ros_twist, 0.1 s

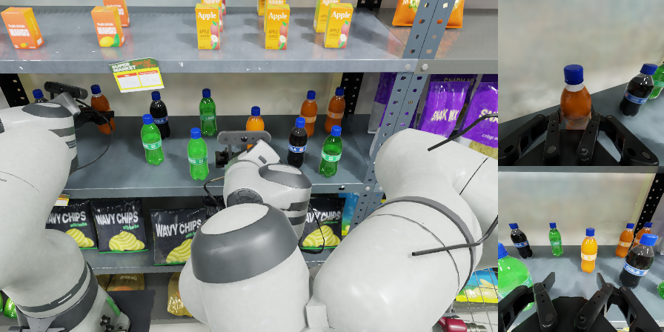R 449 -19 91, 94 -3 -34, -4 -100 0, 88. L 667 420 89, 83 -40 -38, -44 -90 0, 55. Camera -328 13 690, 76 -5 -64, -5 -100 2

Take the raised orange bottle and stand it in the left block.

right_twist: {linear: {x: 0.053, y: -0.034, z: -0.023}, angular: {x: 0.02, y: 0.04, z: -0.14}}
right_gripper: {position: 0.088}
left_twist: {linear: {x: 0.049, y: 0.015, z: -0.009}, angular: {x: 0.00, y: 0.00, z: 0.00}}
left_gripper: {position: 0.016}
